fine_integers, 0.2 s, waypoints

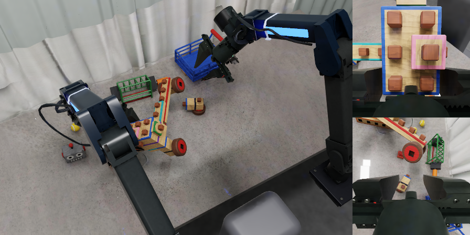R 458 -97 227, 28 54 -80, 95 -6 30, 49. L 360 165 179, -39 -68 -62, -80 58 -14, 63. Camera -169 354 1037, 51 -29 -81, -51 -86 -1
45800,-9723,22679,-19579,-20249,-9111,4859,35967,16481,17896,9814,-20996,6490,6310

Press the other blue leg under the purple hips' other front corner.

46224,-10937,19952,-20745,-17930,-9174,4798,35966,16481,17895,9815,-21005,6500,2237
